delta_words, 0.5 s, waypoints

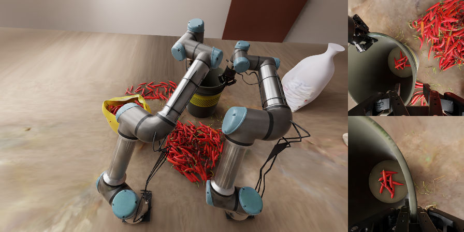R 369 665 802, -7 100 4, 87 8 -48, 8. L 140 524 765, 13 97 22, -70 25 -67, 50. Camera 985, 0 79 62, 100 0 0

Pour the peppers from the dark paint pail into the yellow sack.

R up 13 tipaway 0 open 37 L right 3 down 64 away 7 tipnear 6 tipleft 3 close 1
